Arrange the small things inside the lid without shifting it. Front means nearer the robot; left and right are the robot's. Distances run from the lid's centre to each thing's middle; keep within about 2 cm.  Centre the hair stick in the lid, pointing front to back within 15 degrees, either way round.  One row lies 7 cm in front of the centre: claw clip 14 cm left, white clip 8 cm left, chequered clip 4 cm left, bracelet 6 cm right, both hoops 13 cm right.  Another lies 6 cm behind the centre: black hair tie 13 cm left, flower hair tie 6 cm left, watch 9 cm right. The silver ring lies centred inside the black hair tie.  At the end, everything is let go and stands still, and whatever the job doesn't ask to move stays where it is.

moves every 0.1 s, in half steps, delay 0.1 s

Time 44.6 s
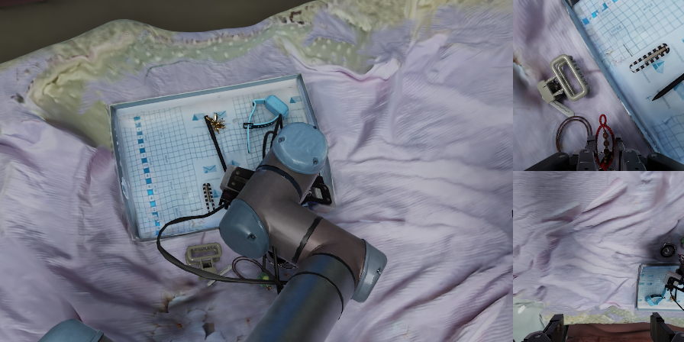C569 R589743330488587547402498479088 L498840346481597487530518594022

L508456560509506495490
L504474535504504499490
L503486517
L503492509
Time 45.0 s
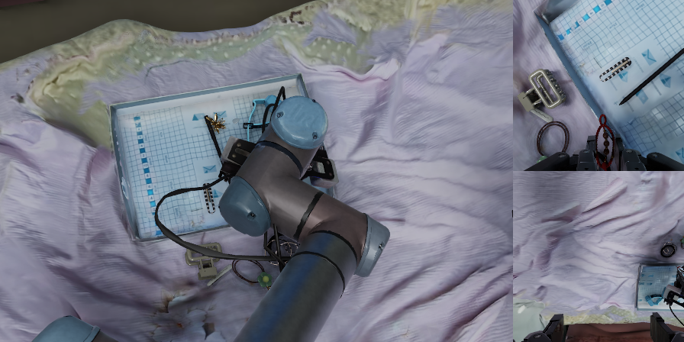C569 R589743330488587547402498479088 L499833356483598492534513593022

L501494504
L502496502
hold
hold
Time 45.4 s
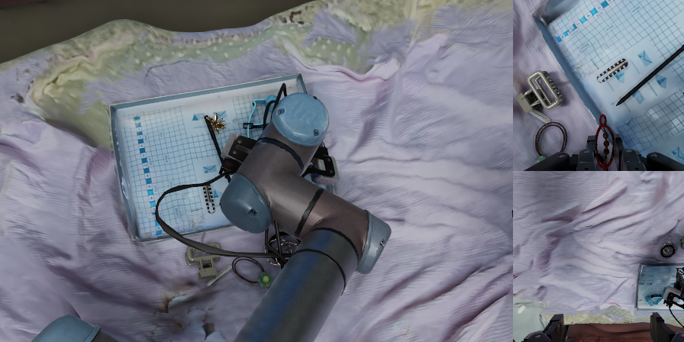C569 R589743330488587547402498479088 L499832357483598493534513593022

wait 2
L501508508503502496490
L503516519507504495490
L504522527509508493490
L503530533509508493490
L502532535509510493490
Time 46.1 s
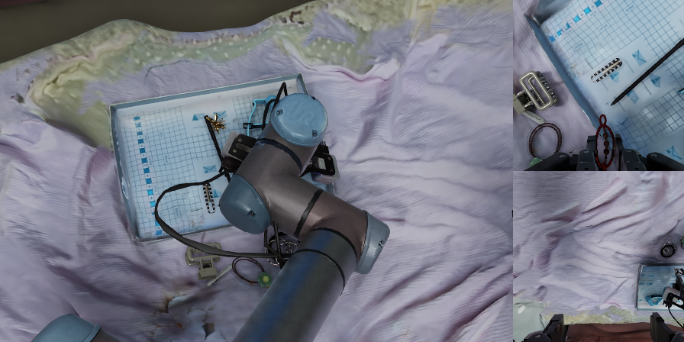C569 R589743330488587547402498479088 L500833359484599495536510593022

L502534537511510492490
L502534537511510492490
L502534537511510492490
L502534537511510492490
